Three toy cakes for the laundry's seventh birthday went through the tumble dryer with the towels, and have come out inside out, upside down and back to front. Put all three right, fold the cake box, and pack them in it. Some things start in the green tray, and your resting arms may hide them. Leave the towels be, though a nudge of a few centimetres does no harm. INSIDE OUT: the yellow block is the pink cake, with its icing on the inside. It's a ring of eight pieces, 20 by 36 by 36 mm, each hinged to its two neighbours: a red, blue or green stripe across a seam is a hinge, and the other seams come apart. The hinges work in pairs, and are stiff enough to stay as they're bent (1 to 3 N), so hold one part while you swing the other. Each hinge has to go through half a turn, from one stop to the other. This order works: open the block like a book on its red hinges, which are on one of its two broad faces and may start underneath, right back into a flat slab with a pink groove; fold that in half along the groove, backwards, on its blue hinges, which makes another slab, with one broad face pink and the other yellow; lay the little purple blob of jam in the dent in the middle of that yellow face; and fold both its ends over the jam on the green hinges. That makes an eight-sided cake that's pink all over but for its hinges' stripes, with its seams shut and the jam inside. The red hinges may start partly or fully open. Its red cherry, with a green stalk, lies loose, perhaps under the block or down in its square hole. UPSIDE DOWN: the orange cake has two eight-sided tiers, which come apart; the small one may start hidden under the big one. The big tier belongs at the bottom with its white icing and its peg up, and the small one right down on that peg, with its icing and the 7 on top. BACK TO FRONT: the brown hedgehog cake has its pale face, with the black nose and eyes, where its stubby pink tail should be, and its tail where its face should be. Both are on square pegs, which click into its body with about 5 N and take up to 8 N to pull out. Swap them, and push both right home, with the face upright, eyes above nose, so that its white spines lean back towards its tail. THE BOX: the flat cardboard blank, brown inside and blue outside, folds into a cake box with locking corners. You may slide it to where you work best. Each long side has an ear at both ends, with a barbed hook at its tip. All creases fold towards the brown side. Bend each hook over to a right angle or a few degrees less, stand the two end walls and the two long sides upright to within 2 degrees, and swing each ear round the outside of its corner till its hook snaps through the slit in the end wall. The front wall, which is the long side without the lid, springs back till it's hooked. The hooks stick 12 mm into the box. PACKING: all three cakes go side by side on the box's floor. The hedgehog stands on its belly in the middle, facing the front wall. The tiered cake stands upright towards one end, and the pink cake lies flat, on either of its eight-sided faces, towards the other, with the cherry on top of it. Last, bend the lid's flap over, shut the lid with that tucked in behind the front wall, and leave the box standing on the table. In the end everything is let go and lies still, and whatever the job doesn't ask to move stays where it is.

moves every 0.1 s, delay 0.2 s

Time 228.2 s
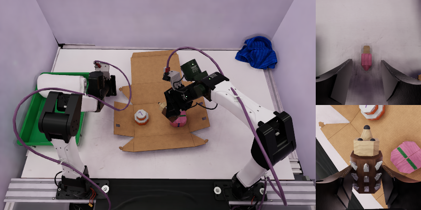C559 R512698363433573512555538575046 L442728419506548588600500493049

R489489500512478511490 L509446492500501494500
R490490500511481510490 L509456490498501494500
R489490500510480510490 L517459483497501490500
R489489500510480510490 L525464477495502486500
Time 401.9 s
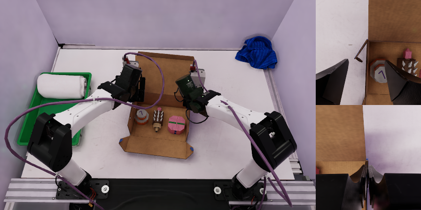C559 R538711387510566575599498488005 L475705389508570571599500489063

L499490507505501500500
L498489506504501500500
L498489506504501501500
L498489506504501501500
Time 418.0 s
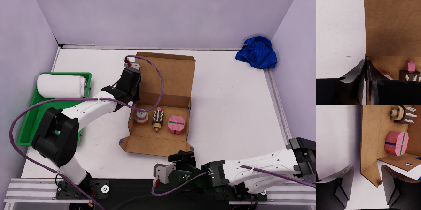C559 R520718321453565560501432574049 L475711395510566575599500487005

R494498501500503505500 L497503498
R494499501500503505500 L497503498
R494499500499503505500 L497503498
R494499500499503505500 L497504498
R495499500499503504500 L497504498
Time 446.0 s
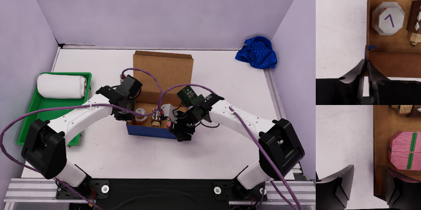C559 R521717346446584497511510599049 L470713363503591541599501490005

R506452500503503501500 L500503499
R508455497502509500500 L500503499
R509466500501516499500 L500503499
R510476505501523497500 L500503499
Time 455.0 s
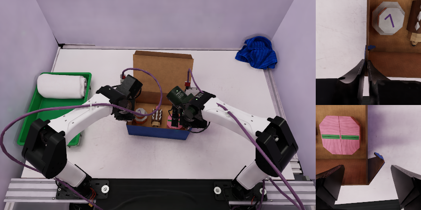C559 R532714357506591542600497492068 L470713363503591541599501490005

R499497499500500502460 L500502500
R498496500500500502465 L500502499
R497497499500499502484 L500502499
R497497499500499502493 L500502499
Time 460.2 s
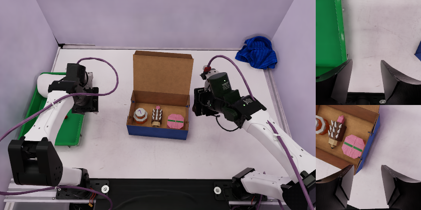C559 R541688364467568565594514532049 L430706368500591541600499501049

R503494523513487507500 L458492512511508502500
R503494523514487507500 L457494513510508502500
R502495522513487507500 L458496513509508502500
R503495521513487508500 L457499514508508502500
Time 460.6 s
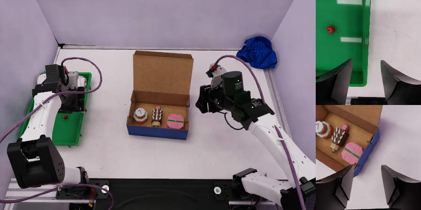C559 R544685369455557568588515545049 L415707370501589545600498501049

R503493521514486508500 L457497516509508503500
R503493520514486508500 L457494518511508503500
R503492519514486508500 L466502519512507504500
R503492519514485508500 L476512519512508505500
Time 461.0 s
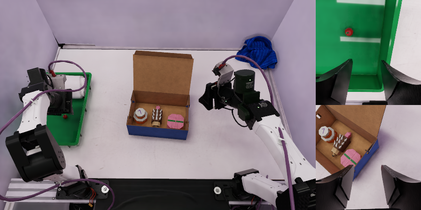C559 R546682372444546569581515557049 L402712370503590543600496502049

R504493519513486508500 L485519518511508505500
R506495520514484509500 L492515512509507504500
R507496521515482509500 L493505510508505504500
R509494522516480510500 L493492511509505504500
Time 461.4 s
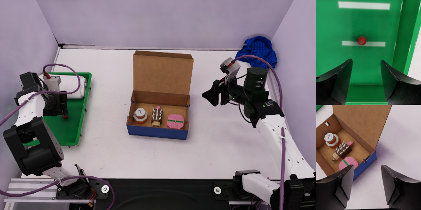C559 R548677376433533566572511568049 L397720373503589546600496500049

R509491523518479511500 L494489510508504504500
R507489526519478511500 L496490507507504503500
R507485529520478511500 L496490506506504503500
R504485537517482509500 L496490506506504503500
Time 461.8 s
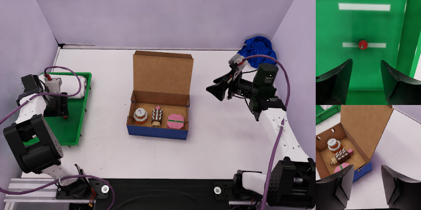C559 R551675382422519559561508579049 L396720374503588548600497499049

R502482542515486507500 L497490505506504503500
R500481543512489506500 L496490505506504503500
R501487531508493504500 L497490505506504503500
R501494527504497503500 L497490505506504503500
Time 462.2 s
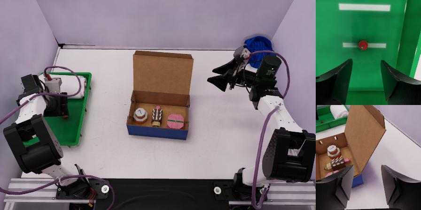C559 R552671392412504547547500589049 L396720374503587548600497499049

R501500524 L497490505506504503500
R501502526 L497490505506504503500
R500506526497501502500 L497490505506504503500
R501509524496501502500 L497491504505503503500
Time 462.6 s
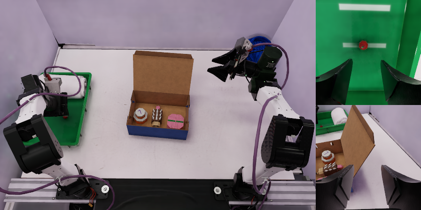C559 R552667399409499542542493590049 L396720374503587549600498499049

R502510521495502502500 L498492503504502502500
R502510520496502501500 L499493502503501502500
R502510519496502501500 L499494501
R502510520496503501500 L499494501
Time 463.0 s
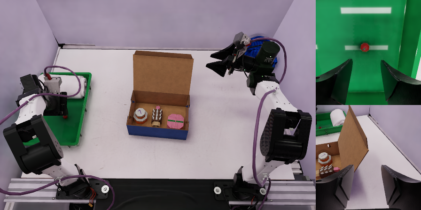C559 R551666403409499541541492591049 L395720375503586551600499496049

R503513520494503502500 L499494500
R504515517494503502500 L500494500
R504516515494503502500 L500494500
R504515512494503501500 L500494500
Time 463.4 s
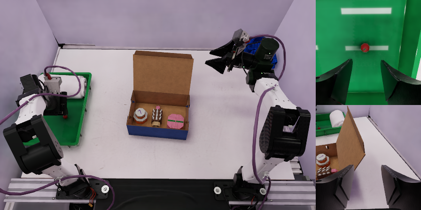C559 R550664405408498540540491591049 L395720375503586551600499496049

R504513512495503501500 L500494500
R505513512495503501500 L500494500
R505513511495503501500 L500495500
R505514511494503501500 L500498500
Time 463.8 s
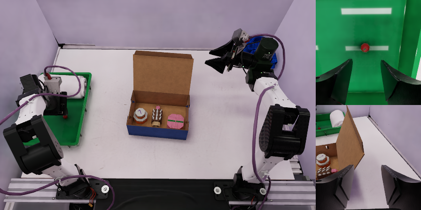C559 R550665406408498540540492591049 L395719375503586552600500496049

R505515511494503501500
R505515511494503501500
R505515511495503501500
R505514511495503501500
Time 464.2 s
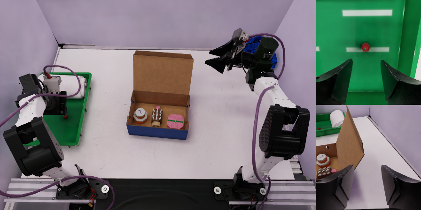C559 R550665406408498540540492591049 L395718376502585553600500496049

R505514511495503501500
R505514511495503501500
R505514511495503501500 L498512503
R505514511495503501500 L497520506
R505513511495503501500 L497523506
R504509508497503501500 L497525506
R504503505498503501500 L498523505
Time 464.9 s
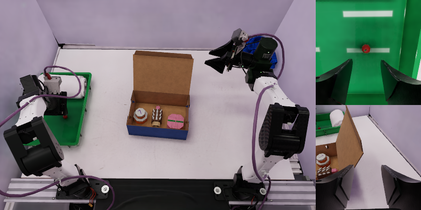C559 R550667407408499540540494591049 L395720376502585553600501496049

R503499502 L499521505
R503498502 L499519504
R503498501 L499515504
R503498501 L500514503
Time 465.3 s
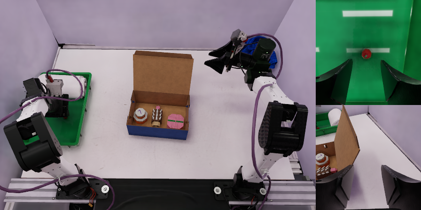C559 R550669409409500542542497591049 L395726377502585553600501496049

R503498501 L500513503
R503498501 L501516501
R503498501 L501517500
R503498501 L501515500
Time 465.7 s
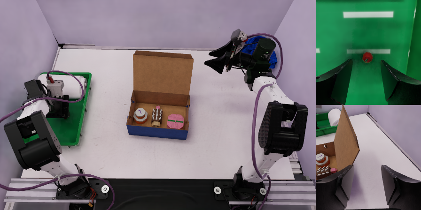C559 R550669409409500542542497591049 L394728378501584554600501496049

R502498501 L501512501
L501509501
L501508501
L502508500
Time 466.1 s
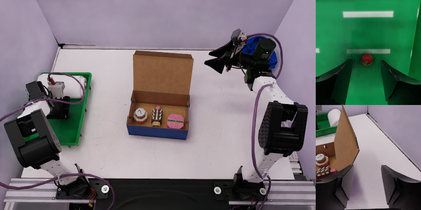C559 R550668409409499542542497591049 L394730378501584554600501496049

L502508499
L502508499
L502508499
L502508499
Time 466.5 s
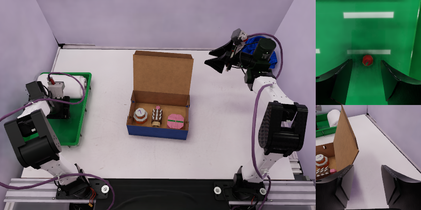C559 R551668409409499542542496590049 L394730378501584554600501496049

L502508499
L502507499
L501504500
L501501500
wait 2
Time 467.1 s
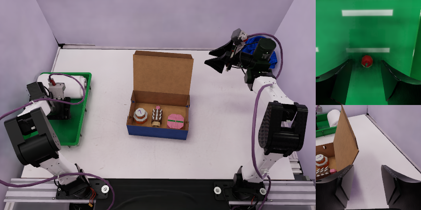C559 R551668409409499542542496590049 L394732377502585553600500496049

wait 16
L499500500500500500460
L499500500500500500460
L500500500500500500461
L500500501500501500483
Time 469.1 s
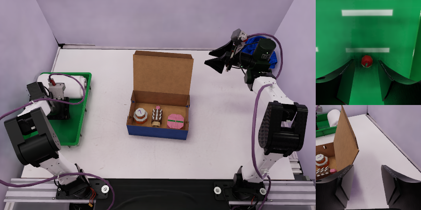C559 R551668409409499542542497590049 L394732377502585553600500496028

L500500501500501500483
L500500500500500500483
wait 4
L500477501
L500454501
L502432501501501500490
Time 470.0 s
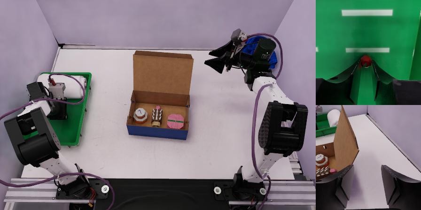C559 R551668409409499542542497590049 L394732377502585552600500496017

L502415504503502501490
L521421499502507501490
L540437492499511499490
L554464487496515498490
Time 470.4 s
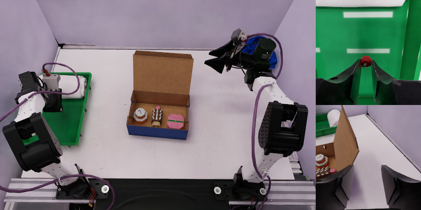C559 R551668409409499542542497590049 L393714380501584555600501496017

L556481486495516498490
L551488489497515498490
L533491492499510499490
L533492494500510500490
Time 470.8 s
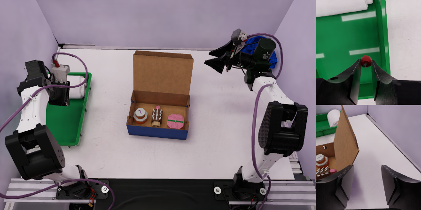C559 R551668409409499542542497590049 L408703378510585552598501481017

L536494494500511500490
L544496493500513500490
L534498493499510500490
L533499491499509500490
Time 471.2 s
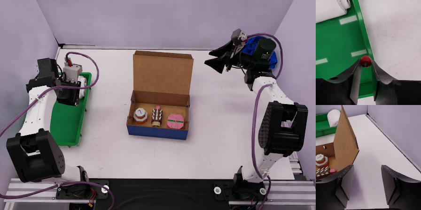C559 R551668409409499542542497590049 L419702378516584551595500469017

L533499492499509500490
L540499492499511500490
L532498493500509500490
L531498493500509500490
